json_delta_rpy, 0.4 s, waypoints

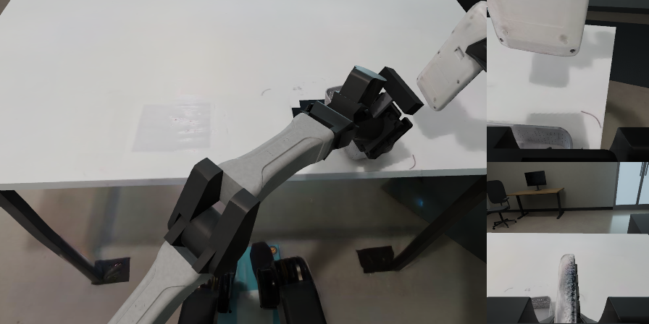R 475 -369 262, 95 25 -20, 23 -97 -10, 20. L 454 -273 49, 32 -82 -47, -94 -33 -6, 36. Camera -14 28 614, 60 -1 -80, -1 -100 1

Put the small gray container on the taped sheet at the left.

{"right": {"position": {"x": 0.0, "y": -0.2, "z": 0.0}, "rotation": {"roll": 0.0, "pitch": 0.0, "yaw": -0.1}, "grip": 0.00}, "left": {"position": {"x": -0.3, "y": 1.2, "z": 0.6}, "rotation": {"roll": 0.1, "pitch": 0.2, "yaw": 0.0}, "grip": 0.00}}
